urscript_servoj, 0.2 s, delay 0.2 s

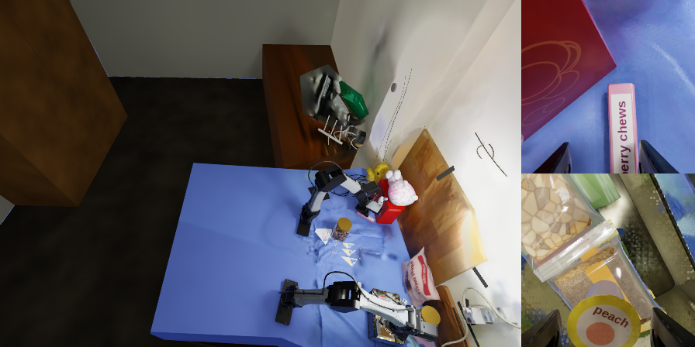R joints 0 127 113 -73 -9 -65, 445 -208 98, 6 15 -99, 91 -42 -1, 57. L joints 31 95 50 -16 18 51, 344 374 52, 55 -4 -83, -37 -91 -19, 43. Camera -34 -550 1382, -19 59 -78, 95 30 0
servoj([-0.0053, 2.2167, 1.9793, -1.2744, -0.1500, -1.1336]) # right
rq_move(107) # right
servoj([0.5386, 1.6588, 0.8686, -0.2876, 0.3225, 0.8963]) # left
rq_move(142) # left

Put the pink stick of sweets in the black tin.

servoj([-0.0053, 2.2167, 1.9792, -1.2741, -0.1500, -1.1286]) # right
rq_move(105) # right
servoj([0.5260, 1.7149, 0.8328, -0.2491, 0.2939, 0.8645]) # left
rq_move(143) # left
